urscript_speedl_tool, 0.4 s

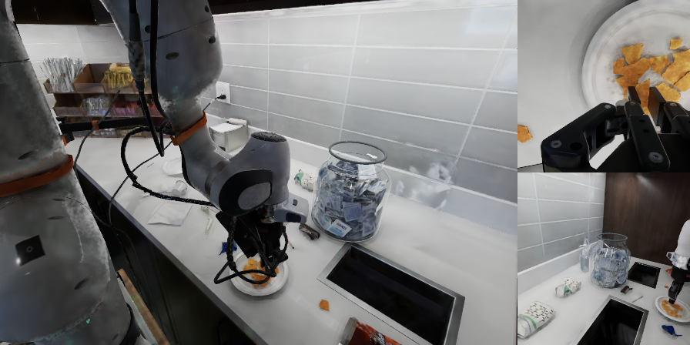R 18 513 449, 0 100 -1, -53 1 85, 16. Camera 550, 0 48 88, 100 1 0

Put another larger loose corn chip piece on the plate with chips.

speedl(in_tool([0.001, 0.001, 0.006, -0.01, -0.01, 0.01]), a=5)
rq_move(179)
